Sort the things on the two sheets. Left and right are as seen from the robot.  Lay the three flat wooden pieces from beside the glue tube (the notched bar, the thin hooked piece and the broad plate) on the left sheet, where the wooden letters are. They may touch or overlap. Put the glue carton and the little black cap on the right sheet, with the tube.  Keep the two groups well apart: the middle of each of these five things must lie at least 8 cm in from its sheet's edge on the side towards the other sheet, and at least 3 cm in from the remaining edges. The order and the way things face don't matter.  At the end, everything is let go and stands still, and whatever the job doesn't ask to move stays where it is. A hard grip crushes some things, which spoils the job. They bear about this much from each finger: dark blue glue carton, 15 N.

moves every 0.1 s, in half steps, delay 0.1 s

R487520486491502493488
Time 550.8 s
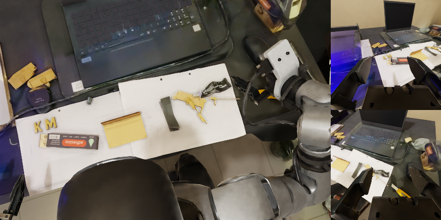C577 R546644309451561562578500562080e569638248 L418647254511528595599498489080e450654195

R474540474485502487488
R463554463480502484481
R461558460478502483486
R458560457473500484480
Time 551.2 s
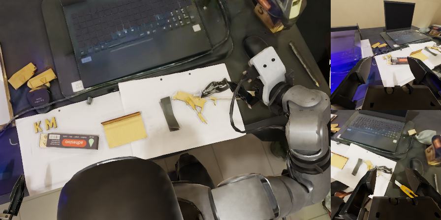C577 R543651305458569558580498560059e569638248 L418647254511528595599498489080e450654195

R450560451470498487486
R450556451474500489482
R450558449474498489488
R464536465483498495494
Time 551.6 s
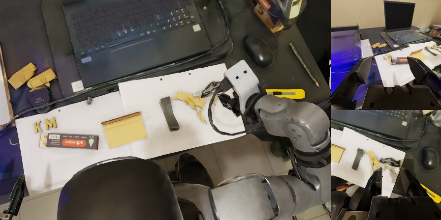C577 R536661298467581548580497560035e571634249 L418647254511528595599498489080e450654195

R469532470487500496491e515466498
R473534472488500497491e515466498
R469534470488500497495
R474520480493500502500
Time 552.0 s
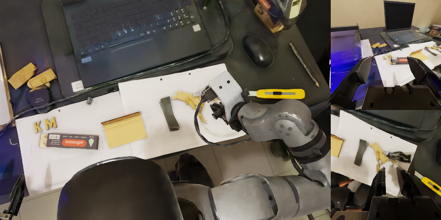C577 R532667293472586542580497560024e573630249 L418647254511528595599498489080e450654195

R480516482
R483514485e503494497
R484516483e503494497
R487514488
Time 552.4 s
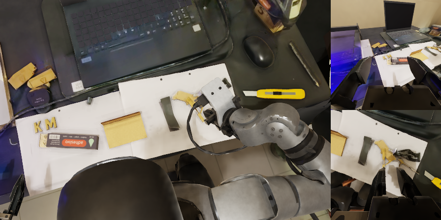C577 R528670291471587539580499560024e573630249 L418647254511528595599498489080e450654195

R486512490
R489512489
R488510490
R488508490
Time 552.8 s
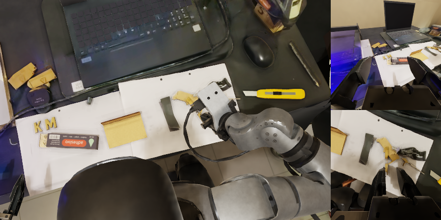C577 R527672289471587539580499560024e573630249 L418647254511528595599498489080e450654195

R492506492
R495502496
R496500499e503492503
R497500497e503492503
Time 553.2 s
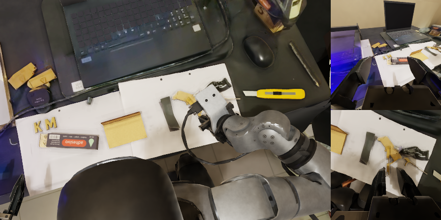C577 R526673288472587540580499560024e573631249 L418647254511528595599498489080e450654195

R497500497
R495500496
R497500497
hold
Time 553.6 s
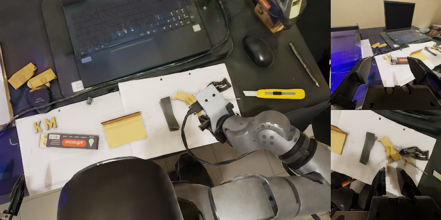C577 R526673288471587540580499560024e573630249 L418647254511528595599498489080e450654195

hold
hold
hold
R499514498
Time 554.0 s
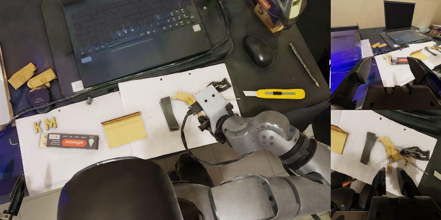C577 R526673288471587540580499560024e573631249 L418647254511528595599498489080e450654195

R497524497
R497530497
R501528496
R502518499
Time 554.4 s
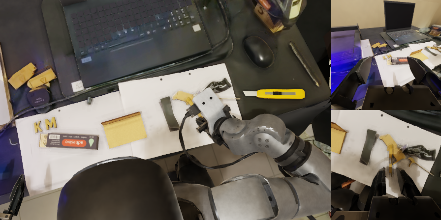C577 R524677287470587540580500560024e572633247 L418647254511528595599498489080e450654195

R502516499
R503516497
R501518498
R502520499
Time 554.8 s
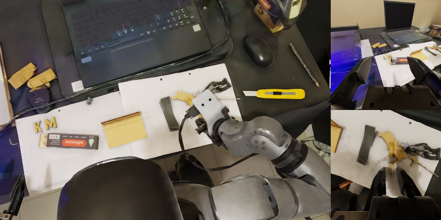C577 R525679287471587540580499560024e571635246 L418647254511528595599498489080e450654195

R501520498
R502512501
R501508498
R504508495
